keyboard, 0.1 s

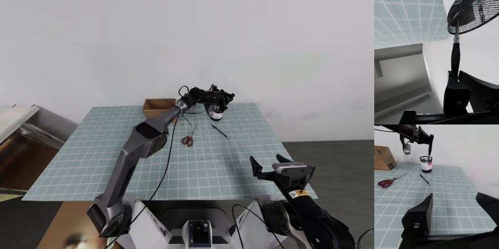R 316 438 157, -2 37 93, 100 -8 5, 100. L 220 370 460, 89 31 33, -27 -22 94, 18. Camera 564, -1 79 61, 100 2 0

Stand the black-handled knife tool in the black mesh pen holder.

L> a3 f9 w2 x18
